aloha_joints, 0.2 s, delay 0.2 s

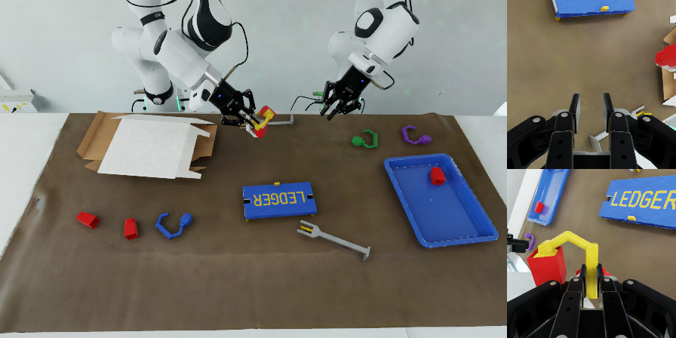R joints -15 -28 48 -142 81 132 -38, 390 -15 206, 17 72 -68, 40 -68 -62, 14. L joints -17 -50 -6 -164 -42 133 14, 342 222 194, 26 -52 -81, -19 -85 48, 27. Camera 1041 -46 876, -58 3 -82, 2 100 2
[-0.293, -0.873, -0.104, -2.855, -0.730, 2.321, 0.237, 0.31, -0.263, -0.488, 0.832, -2.472, 1.416, 2.306, -0.656, 0.16]

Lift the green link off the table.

[-0.149, -0.894, -0.033, -2.872, -0.505, 2.144, 0.299, 0.32, -0.305, -0.304, 0.811, -2.373, 1.332, 2.202, -0.923, 0.00]
